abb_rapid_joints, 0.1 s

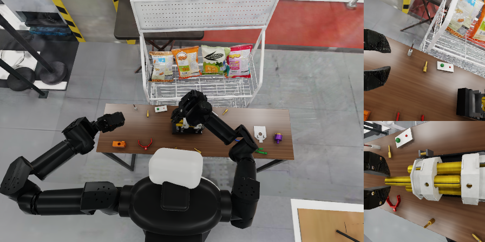R joints -53 -15 54 -92 -170 -57 -81, 444 58 153, -16 51 -84, -99 -10 13, 18. L joints -84 95 -96 -134 37 41 -19, 425 336 188, 52 -21 -83, -83 -37 -42, 25. Camera 4 -26 1327, 35 2 -94, 5 -100 -1
T_ROB_R: MoveAbsJ [-53.1,-14.9,54.0,-92.0,-169.9,-56.8,-81.3], vmax, fine, tool0;
T_ROB_R: g_MoveTo 17.8;
T_ROB_L: MoveAbsJ [-83.8,95.0,-96.0,-134.1,37.0,41.4,-19.2], vmax, fine, tool0;
T_ROB_L: g_MoveTo 25.2;

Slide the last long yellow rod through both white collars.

T_ROB_R: MoveAbsJ [-52.8,-15.7,53.8,-92.5,-170.0,-56.5,-81.4], vmax, fine, tool0;
T_ROB_R: g_MoveTo 0.0;
T_ROB_L: g_MoveTo 25.6;
